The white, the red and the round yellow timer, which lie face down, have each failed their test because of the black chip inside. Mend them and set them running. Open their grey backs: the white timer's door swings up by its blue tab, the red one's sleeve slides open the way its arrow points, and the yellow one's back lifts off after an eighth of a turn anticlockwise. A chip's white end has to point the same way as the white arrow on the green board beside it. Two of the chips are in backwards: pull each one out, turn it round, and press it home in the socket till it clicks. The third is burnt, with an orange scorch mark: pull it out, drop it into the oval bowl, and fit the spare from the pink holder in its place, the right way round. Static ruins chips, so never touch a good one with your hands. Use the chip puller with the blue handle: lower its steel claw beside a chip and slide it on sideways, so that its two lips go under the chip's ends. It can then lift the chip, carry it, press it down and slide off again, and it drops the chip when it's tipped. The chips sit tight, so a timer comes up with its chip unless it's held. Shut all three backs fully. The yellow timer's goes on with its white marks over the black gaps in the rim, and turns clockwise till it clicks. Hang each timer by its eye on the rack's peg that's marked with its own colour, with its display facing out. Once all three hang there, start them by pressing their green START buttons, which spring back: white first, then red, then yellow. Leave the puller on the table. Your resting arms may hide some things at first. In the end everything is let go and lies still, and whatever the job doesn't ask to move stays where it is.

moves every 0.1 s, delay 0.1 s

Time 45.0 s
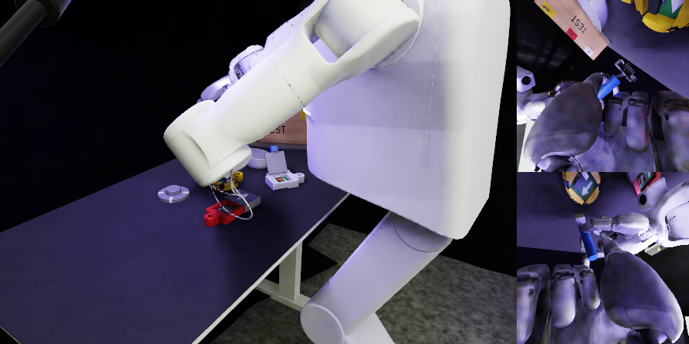C524 R463581517477594477576502435035e563496539 L464593518519541589402502520016e481550393

R500484500 L506500496499505501490
R501478500 L512500492499509503490
R506477497502493501500e506474497 L524501483497519506490
R512478494505486502500e509471497 L535501475496529508490
R520481489509476503500 L538501470495533510490
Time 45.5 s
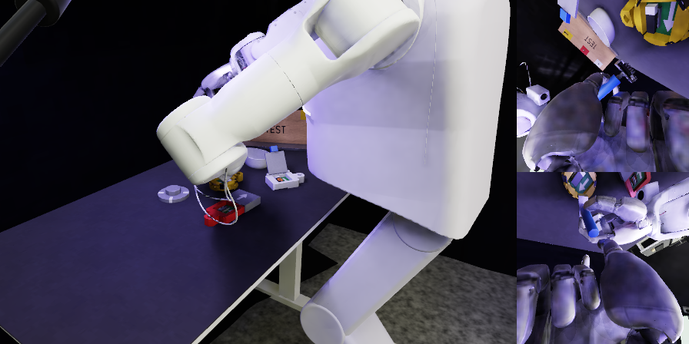C524 R465572516477595477580505441035e566488539 L473593513536545582409497542016e479547388

R527485486511468504500 L541501470495534510490
R529489485512466504500 L541501470495535510490
R528492485512466504500 L541501470495535510490
R528495484512466504500 L536500474496530509490
R529497484512466505500 L531501478497526508490
